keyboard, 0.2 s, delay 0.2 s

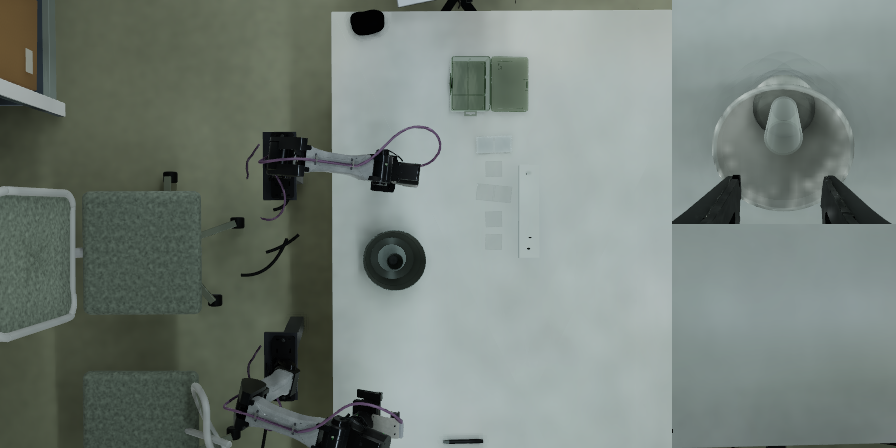R 101 1678 -533, 47 88 0, -2 1 -100, 90. L 132 1864 99, 12 99 -1, -11 0 -99, 32. Camera 1987, -1 100 -2, 100 1 0

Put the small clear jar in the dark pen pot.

L> f15 x1
